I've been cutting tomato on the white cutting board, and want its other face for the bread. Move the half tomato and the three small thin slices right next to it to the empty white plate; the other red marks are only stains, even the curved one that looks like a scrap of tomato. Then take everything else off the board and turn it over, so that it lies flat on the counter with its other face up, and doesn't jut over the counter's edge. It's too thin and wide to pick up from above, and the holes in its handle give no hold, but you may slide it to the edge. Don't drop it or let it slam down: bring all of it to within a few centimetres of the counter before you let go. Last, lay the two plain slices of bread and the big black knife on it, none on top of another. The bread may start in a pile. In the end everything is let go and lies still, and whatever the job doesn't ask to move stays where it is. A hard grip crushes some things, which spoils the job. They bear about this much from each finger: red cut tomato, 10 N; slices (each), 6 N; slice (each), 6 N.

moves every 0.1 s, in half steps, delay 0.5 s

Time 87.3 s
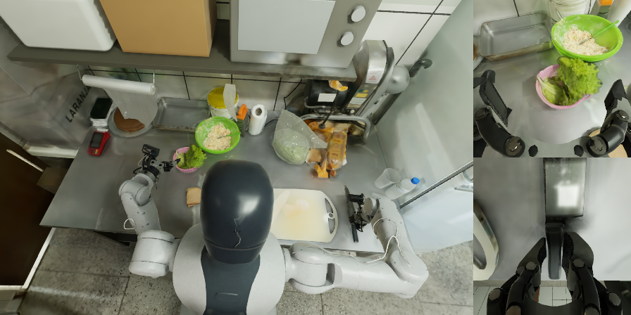C559 R655790326500600499600500490020e629689263 L420728396533526591594501465121e423757279

R502496502
R502496502
R502496502
R502496502
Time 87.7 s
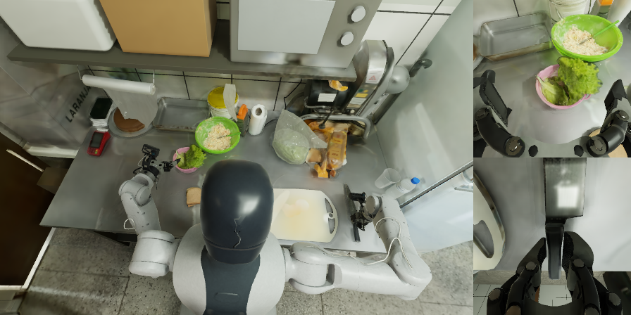C559 R654784326500600499600500490020e629687262 L420728396533526591594501465121e423757279

R502496500
hold
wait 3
R490498499500488500490
R478494498500478500490
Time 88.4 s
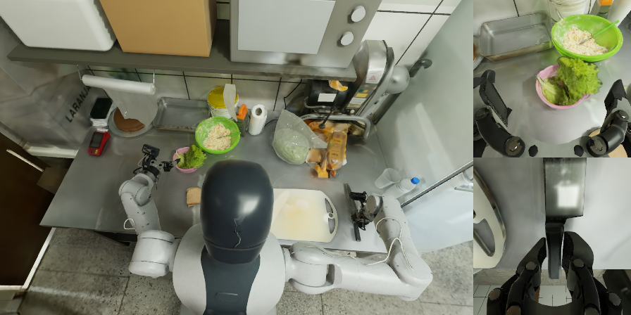C559 R655783327500600499600500490020e629686261 L420728396533526591594501465121e423757279

R453492496500456500490
R435488496500436500490
R418490504498426500490
R411492514498426500490
R403494535500424502490
R402498547500422502490
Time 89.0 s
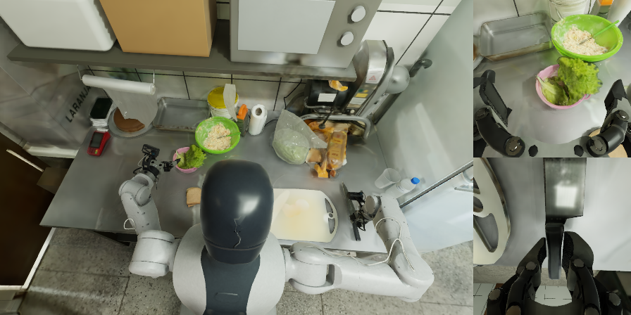C559 R651782327500600500600500503020e628684261 L420728396533526591594501465121e423757279

R397504562500422502490
R394506572500424502490
R394512586502424504490
R396516594503424506490
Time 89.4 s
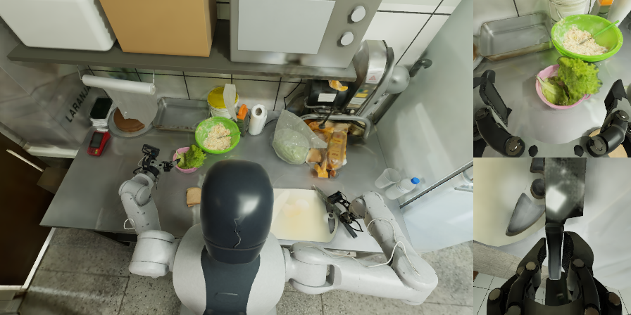C559 R636780329501600499585500552020e628683260 L420728396533526591594501465121e423757279

R419524582502442504490
R440528568502458502490
R474520543500472498490e495444571
R491514531500480496490e495452553
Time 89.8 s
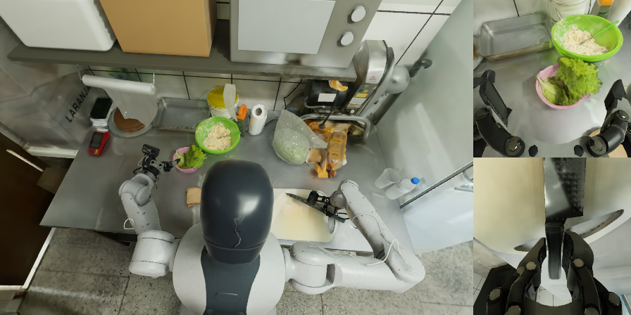C559 R617780340502600498544501590020e629694267 L420728396533526591594501465121e423757279

R506504520502488496514e497466532
R507496511502496496511
R502498504500500498509
hold
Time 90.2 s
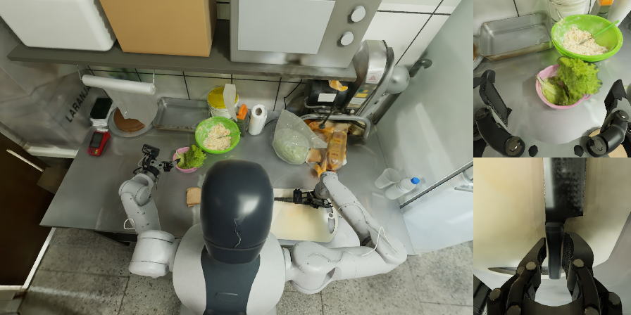C559 R603785352498600499513501599020e627701280 L420728396533526591594501465121e423757279

hold
hold
hold
hold
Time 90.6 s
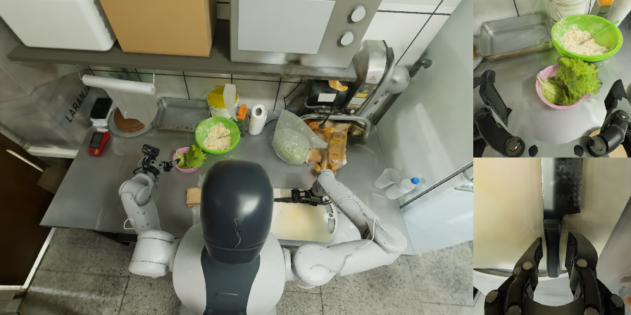C559 R602786356500600500506500600030e627696286 L420728396533526591594501465121e423757279

hold
R500488500
R500474500
R510446495502506500500
R525426492502510500500
R555424483502526500500e509464451
R582422472502540500500
R597430465504548500500
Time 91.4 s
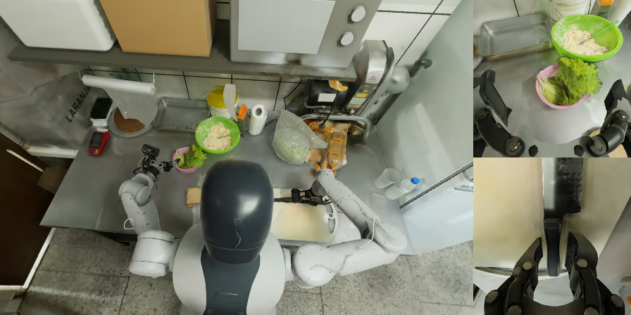C559 R602785356500600499506501600030e627695286 L420728396533526591594501465121e423757279

R601440458504552502500
R599446459504552502500
R593450463510550501500
R556472473500528502500
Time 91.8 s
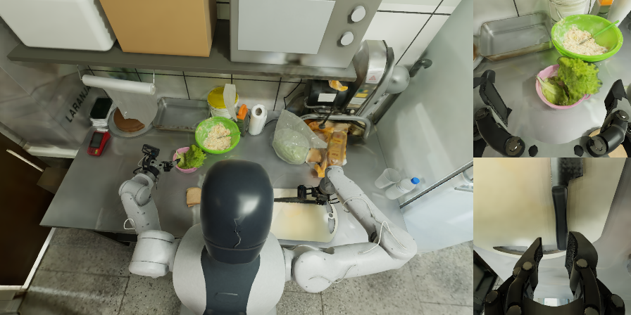C559 R610772352501600498519502598030e628689280 L420728396533526591594501465121e423757279

R544482472494520501500e500472482
R544482472494522501500
R536486477494518499500e499472492
R525494484494510499500e500480496
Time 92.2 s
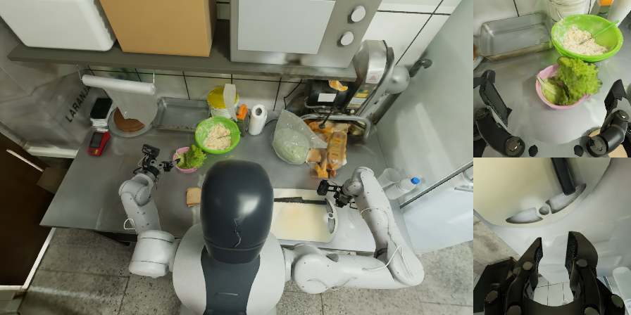C559 R629760344501600501550499586030e629693266 L420728396533526591594501465121e423757279

R509502489
R501504492
R502500496
hold
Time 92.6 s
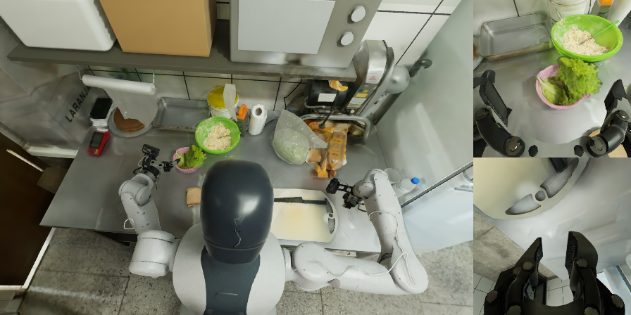C559 R635756341500600502561499579030e629692262 L420728396533526591594501465121e423757279

hold
hold
hold
hold
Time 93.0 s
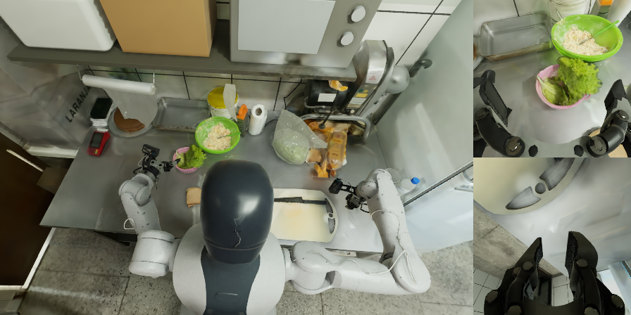C559 R637756340500600499563501578030e629689262 L420728396533526591594501465121e423757279

hold
L507510489495506507492
L512522479487514515492
L526544455477528532494
L534560439468538543500
L539568428462542550500e367442476
L539572426461544554500e356422487
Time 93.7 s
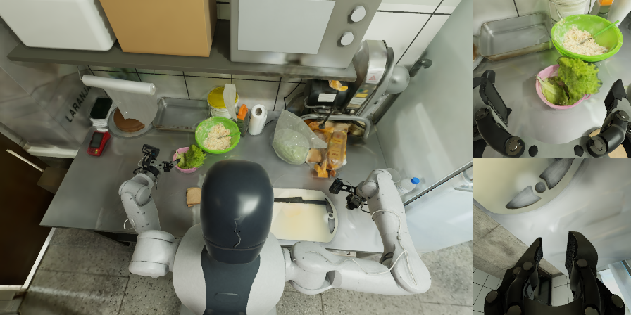C559 R637756340500600499563500577030e629689262 L421728396534527590593502465120e422757279

L542582430459548556500
L542582438459548554500
L542582452459548554500e401390584
L541584462461546554500e414370614
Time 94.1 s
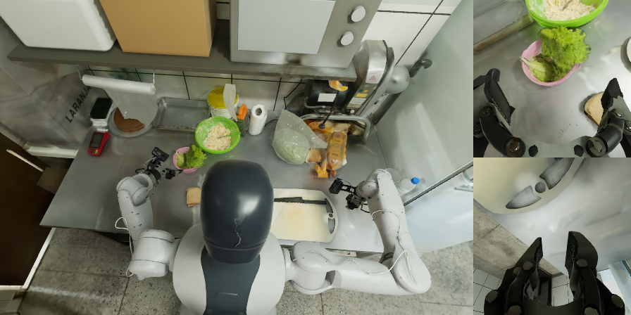C559 R637756340500600499563500577030e629689262 L427738386542551575582514444113e409752277

L533588465461546556500
L535588467461546554500
L526586475466540547500e521406641
L514590481472534545500e538430623
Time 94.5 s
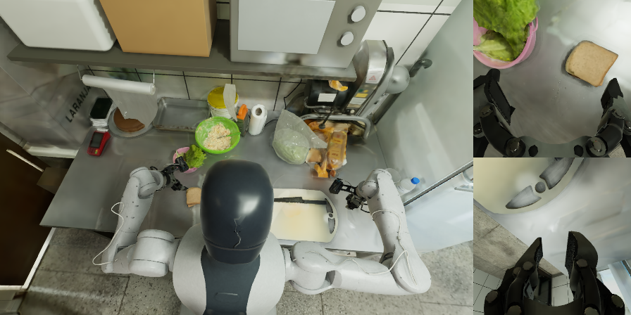C559 R637756340500600499563500577030e629689262 L436754372536584541551519416113e386736283

L501572490483522532500e532452583
L496548496492510517500e518470544
L494518503
L498504502
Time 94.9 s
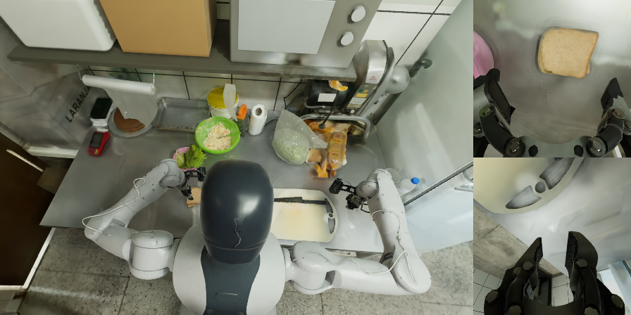C559 R637756340500600499563500577030e629689262 L444770366516598512521508403113e377717304

L502500504
hold
hold
hold
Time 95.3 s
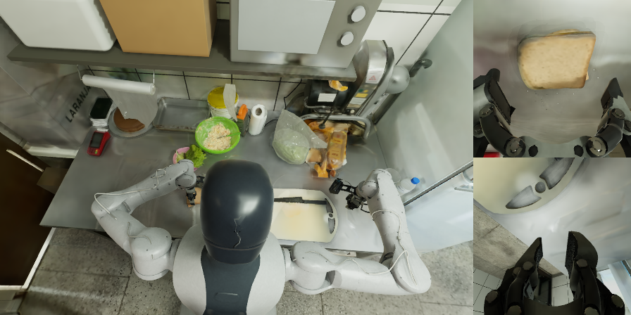C559 R637756340500600499563500577030e629689262 L445781363501600500508500400113e382709318

hold
L500508500
L500516500
L500528498
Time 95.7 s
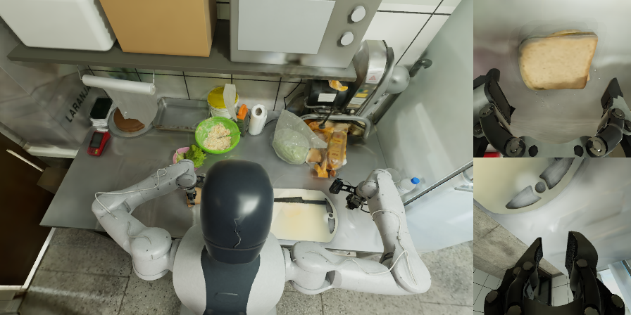C559 R637756340500600499563500577030e629689262 L445782364500600500508500400113e382708319

L500534498e503488510
L500528496e501480512
L494514501
L496504502500498502472
L500502502500498500472
L500500500500500500482e501486506
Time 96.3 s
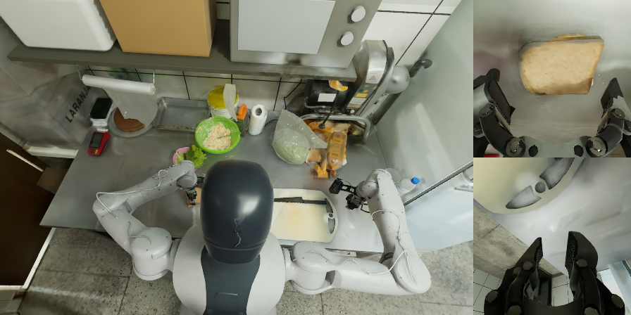C559 R637756340500600499563500577030e629689262 L446785364501600501509500400113e382709319

Le499486506
hold
hold
hold
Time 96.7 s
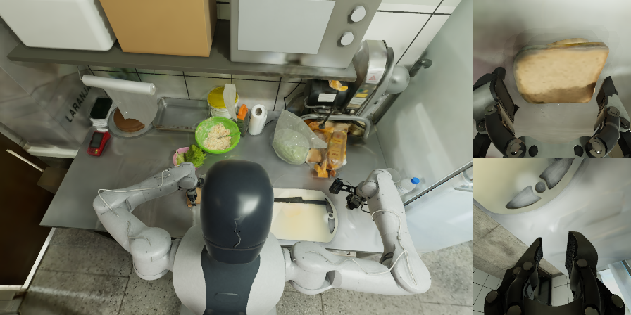C559 R637756340500600499563500577030e629689262 L446788364500600500509500400096e382707320

hold
hold
hold
hold
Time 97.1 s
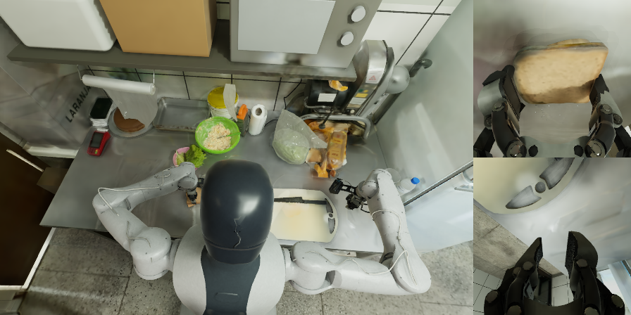C559 R637756340500600499563500577030e629689262 L446788364500600500509500400087e383705321

hold
L502486500
L502472500
L500464504
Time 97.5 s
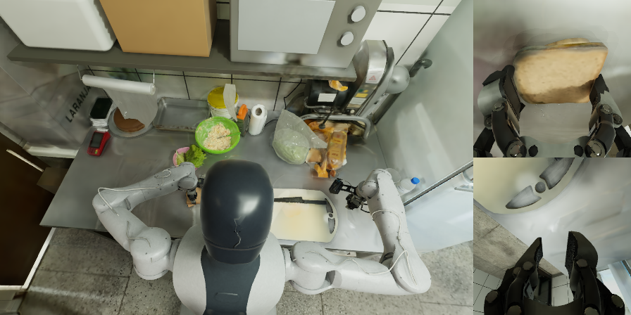C559 R637756340500600499563500577030e629689262 L445788364500600500509500400087e382705321

L498462504
L498476504e496474504
L500492504e499480506
hold
hold
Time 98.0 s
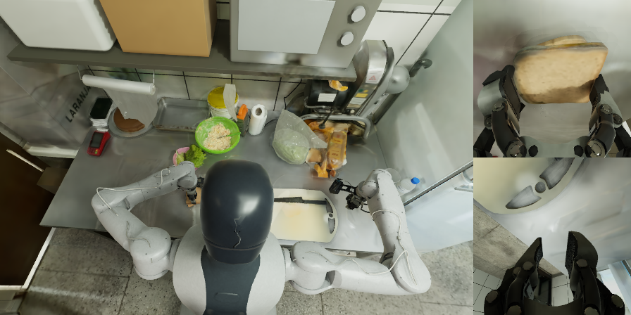C559 R637756340500600499563500577030e629689262 L446785363500600500509500400087e382704321

hold
hold
L518496496
L535494491
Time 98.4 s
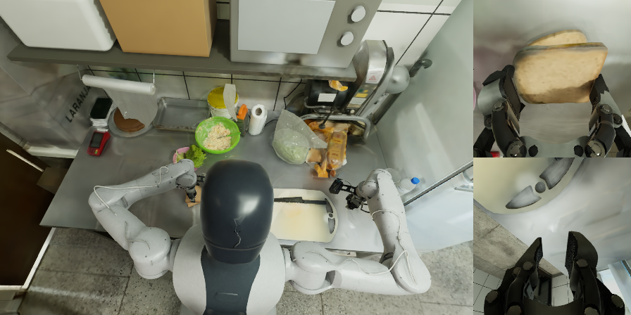C559 R637756340500600499563500577030e629689262 L446781364500600500509500400087e382701322

L572488475500504500500
L599484467500506500500e551496553
L621482459500508498500e570492566
L621482461500508500500
L621484459500508502500
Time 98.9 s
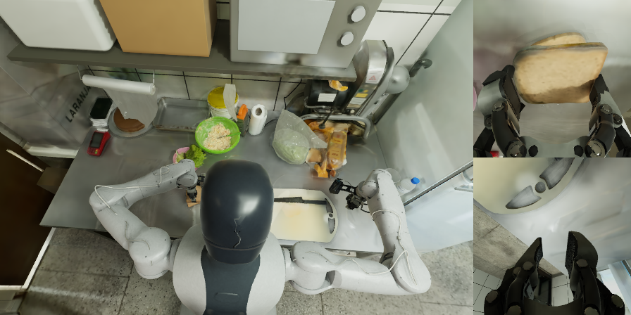C559 R637756340500600499563500577030e629689262 L448781363500600500510500400087e383701323

L623486458500508500500
L625490458500508500500
L625492460e619486543
L625498458500506500500e624480535
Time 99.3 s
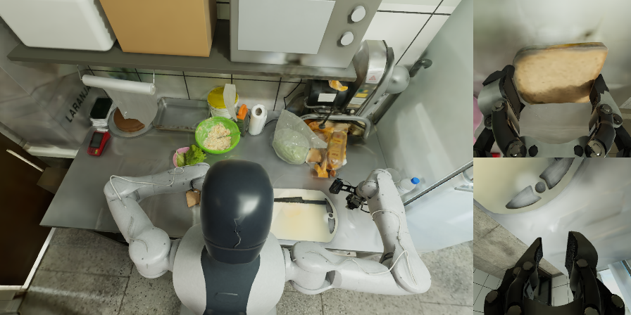C559 R637756340500600499563500577030e629689262 L468778357501600500508500400087e394701333

L621502465502506500500
L621510461500506500500
L623514458
L622518456500504502500e631492486
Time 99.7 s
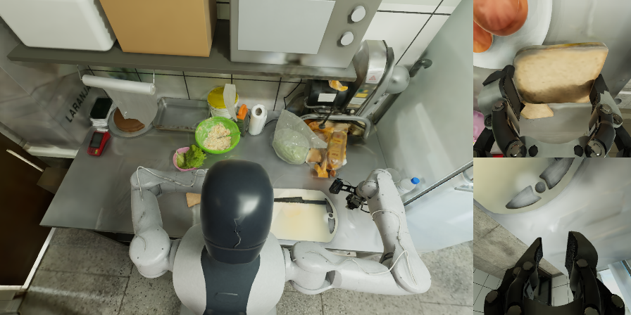C559 R637756340500600499563500577030e629689262 L493776348500600500504500400086e415704343

L620518457e630486474
L611522466502504502500
L603528468500504500500
L568538476
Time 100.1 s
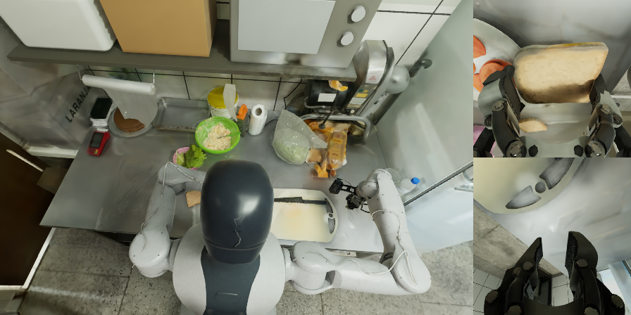C559 R637756340500600499563500577030e629689262 L518776340501600500500500400086e440702347

L539544486e546502474
L514534497e525492488
L502518502
L498508502500502502514
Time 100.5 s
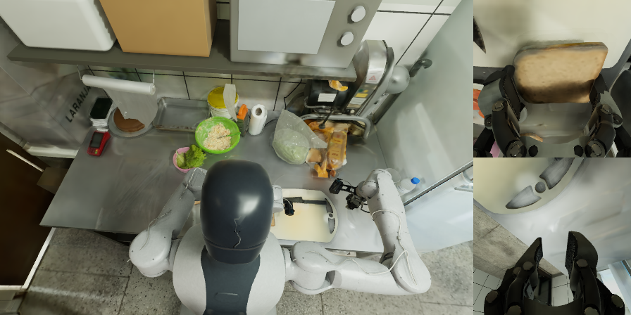C559 R637756340500600499563500577030e629689262 L542780332500600501497501400086e464702342

L500502500500502500514
L500500500500500500509
hold
hold
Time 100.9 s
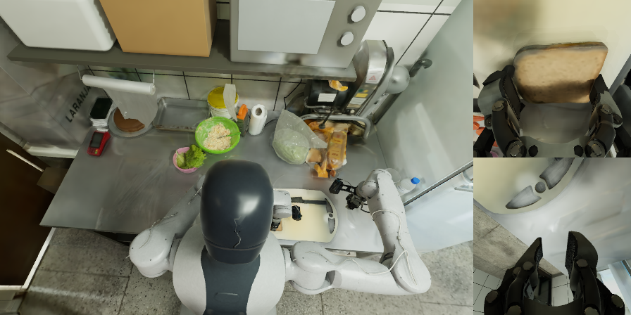C559 R637756340500600499563500577030e629689262 L550787329501600500497500400086e474703336

hold
L498488500
L498476500
L477460508500496498500
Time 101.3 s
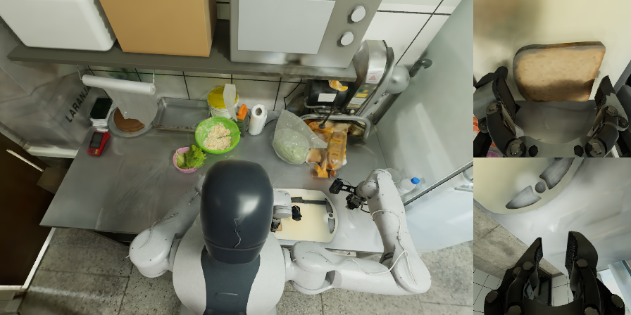C559 R637756340500600499563500577030e629689262 L550788329500600500496500400099e474703336

L455452514500494496500
L420462528500492496500e414454548
L397474534499490494500e390454548
L378484546503486494500
L373488540501486494500
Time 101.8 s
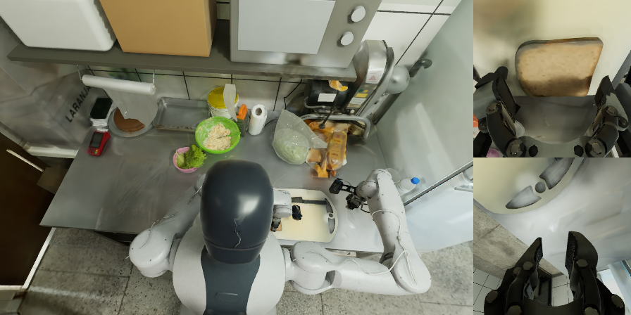C559 R637756340500600499563500577030e629689262 L549785329501600500497500400099e471701338

L375492538501486494500
L377494540501486494500
L375498538501486494500
L375502538501486492500
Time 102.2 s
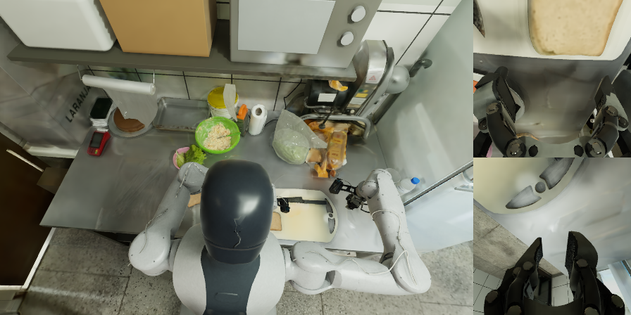C559 R637756340500600499563500577030e629689262 L532778335505600500505500400099e454694346

L373506538501486492500
L375508538501484494500
L375510536501484494500
L375512536501484494500
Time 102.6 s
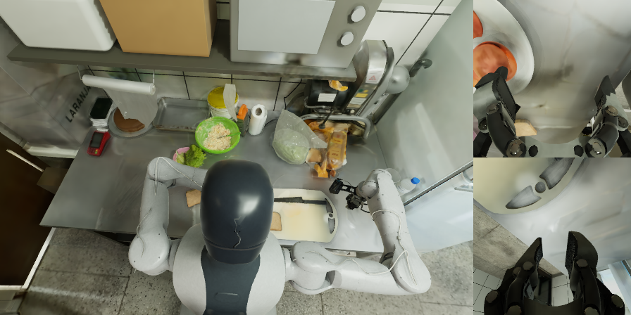C559 R637756340500600499563500577030e629689262 L507776343509600502515501401099e426691348

L375516538501484494500e399512413
L377518538501484494500e413516410
L391524532501484494500
L400528531501486494500
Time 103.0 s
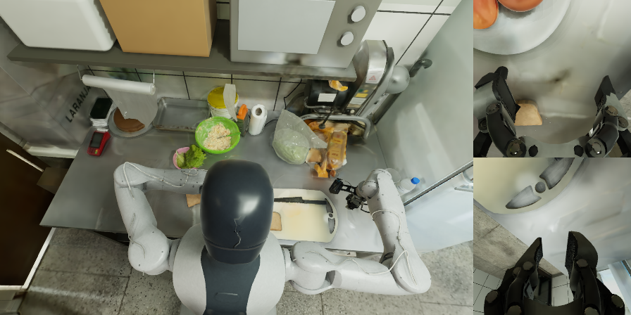C559 R637756340500600499563500577030e629689262 L482778351514599504525501403099e399689338

L435526518500492496500
L463522508500494500500
L488510501
L494504499
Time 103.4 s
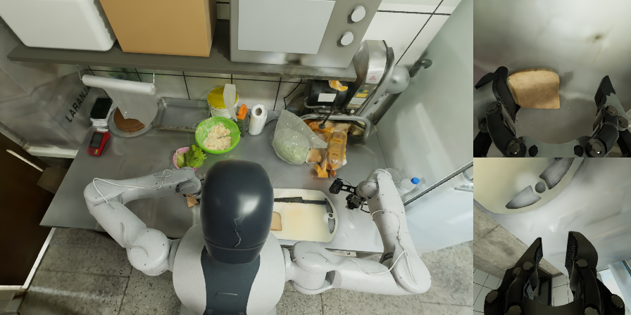C559 R637756340500600499563500577030e629689262 L458781359519598507534501406099e381690322

hold
hold
hold
L500506500
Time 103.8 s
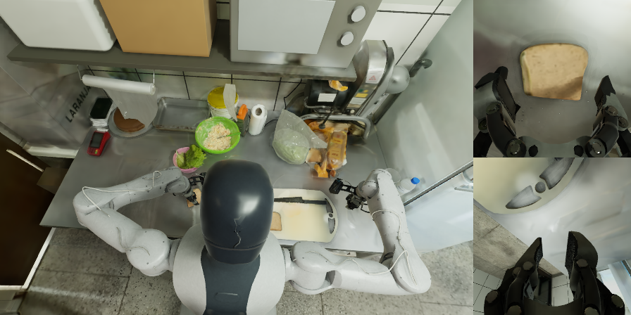C559 R637756340500600499563500577030e629689262 L446785363520597509539501408099e375690315

L500510500498504500500
L498518500
L498526502500504500500
L500524498
L500516498
L500508500500500500477
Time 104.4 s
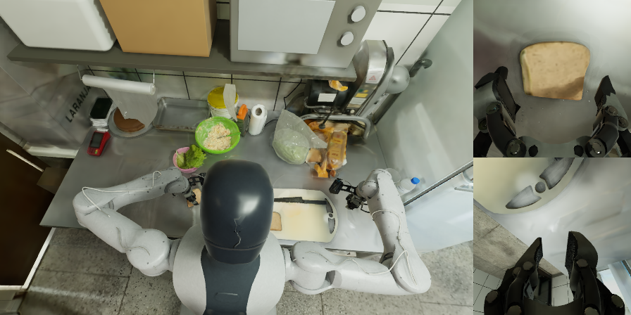C559 R637756340500600499563500577030e629689262 L446786363520598509539500408099e375690315

L500504500500500500477
L500502500500500500486
hold
hold
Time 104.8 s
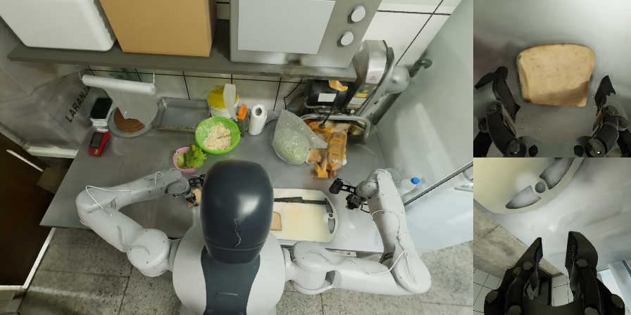C559 R637756340500600499563500577030e629689262 L446790363521598508536500407099e376691316

hold
hold
hold
L500486500
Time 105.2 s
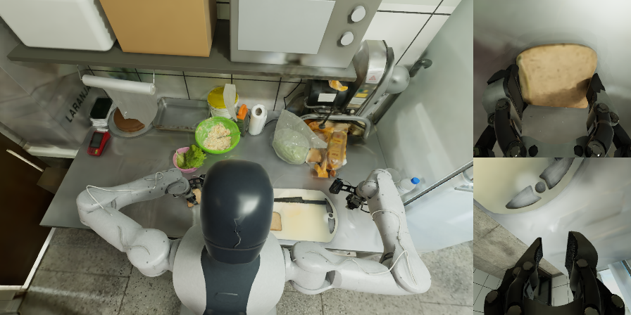C559 R637756340500600499563500577030e629689262 L446790363521598508536500407079e376692316

L500472500
L502462502
L502460502
L502474502
L502488502
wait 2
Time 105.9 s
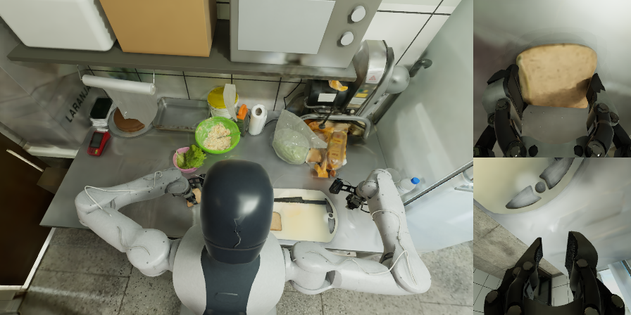C559 R637756340500600499563500577030e629689262 L445788363520598508537500407079e376691316

hold
hold
hold
hold
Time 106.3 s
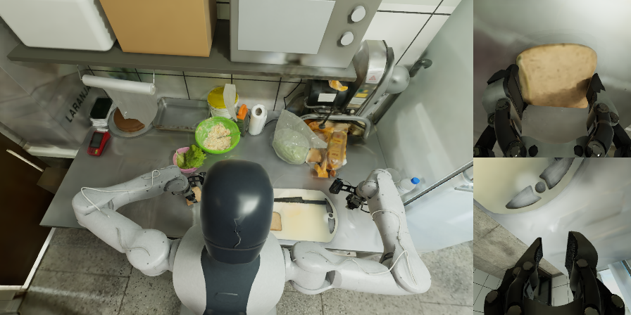C559 R637756340500600499563500577030e629689262 L446784363520598508537500407079e375690315

hold
L518498494
L535494489500504500500
L574488477500508498500
L602482472502508496500
L621480465502512496500
L625480462500512496500
L627480460500514496500e568536562
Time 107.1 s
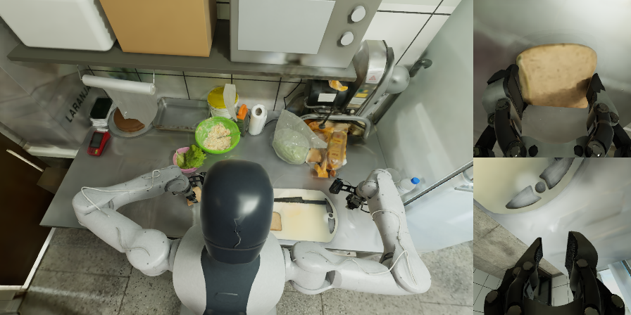C559 R637756340500600499563500577030e629689262 L448783362520598508536500407079e376690316

L627480460502514496500e576542559
L631482460501512494500
L629484460500512496500
L625490462500510496500
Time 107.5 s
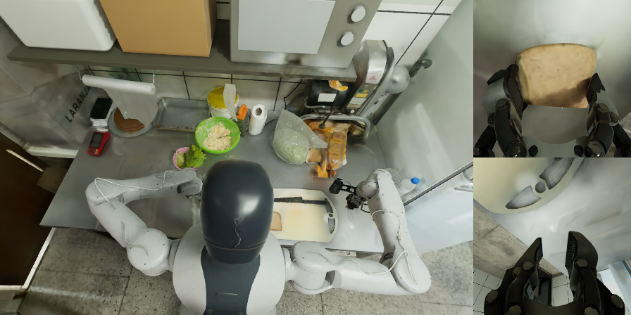C559 R637756340500600499563500577030e629689262 L468780357523597508532500405079e384691326

L627496464502510496500e610536538
L627502462500512496500e615540527
L631506460500510496500
L627510464500510496500
